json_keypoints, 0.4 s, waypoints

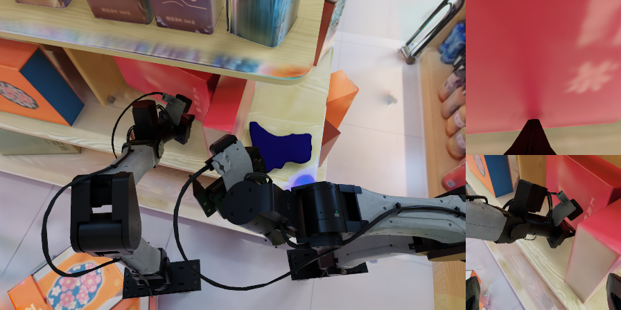R 150 48 617, 77 52 -36, 57 -82 1, 91. L 433 118 386, 67 -57 -47, -63 -77 4, 0. Camera -89 25 1103, 47 -3 -88, -10 -100 -2
{"right": {"points": [57.0, -15.0, 660.6, 118.2, 93.5, 616.5, 180.8, 2.3, 617.9]}, "left": {"points": [352.4, 186.7, 442.0, 426.7, 110.1, 386.4, 439.4, 125.5, 385.6]}}

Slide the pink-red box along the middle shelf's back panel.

{"right": {"points": [57.0, -15.0, 660.8, 118.2, 93.6, 616.7, 180.9, 2.1, 618.1]}, "left": {"points": [392.2, 160.7, 456.6, 478.5, 95.5, 403.6, 489.0, 112.6, 403.4]}}
